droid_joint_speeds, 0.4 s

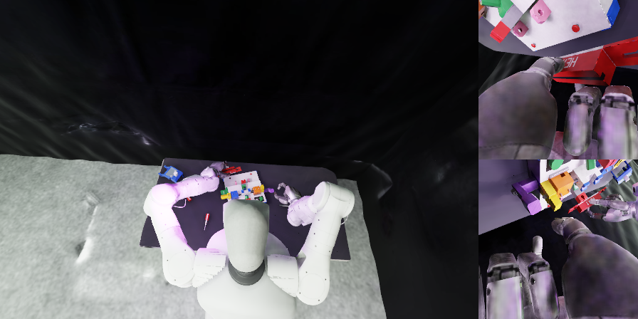R joints 128 -16 -88 114 27 -60 40, 461 -169 150, 37 60 -71, -86 51 -2, 26, tips -39 -78 198, -35 -109 197, -18 -75 99, 1 -78 91, 19 -87 80. L joints 99 -36 -36 79 -52 -19 -23, 589 131 107, 21 -45 -87, 91 42 0, 27, tips -43 79 196, -43 116 198, -17 75 101, 3 76 93, 21 82 84. Camera -86 36 1324, 53 2 -85, 8 -100 2

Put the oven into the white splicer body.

[0.00, 0.00, 0.00, 0.00, 0.00, 0.00, 0.00, 0.71, 0.000, 0.000, 0.000, 0.000, 0.000, 0.000, 0.000, 0.000, 0.000, 0.000, 0.000, 0.000, 0.000, 0.000, 0.000, -0.04, 0.16, 0.03, -0.12, 0.03, 0.03, 0.01, 0.79, 0.000, 0.000, 0.000, 0.000, 0.000, 0.000, 0.000, 0.000, 0.000, 0.000, 0.000, 0.000, 0.000, 0.000, 0.000]
